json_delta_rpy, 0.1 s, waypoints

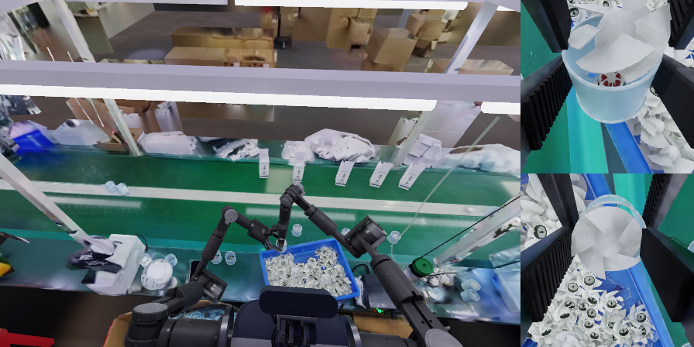R 467 -5 187, -1 -1 -100, 99 -17 0, 46. L 470 -3 147, -14 -78 -61, -99 17 0, 55. Camera -96 67 1258, 69 5 -72, 7 -100 0

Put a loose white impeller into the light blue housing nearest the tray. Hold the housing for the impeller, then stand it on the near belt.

{"right": {"position": {"x": 1.4, "y": -1.1, "z": -0.8}, "rotation": {"roll": -0.7, "pitch": -0.2, "yaw": 0.4}, "grip": 0.56}, "left": {"position": {"x": -0.2, "y": -0.3, "z": 0.7}, "rotation": {"roll": -0.2, "pitch": -0.2, "yaw": 0.2}, "grip": 0.67}}
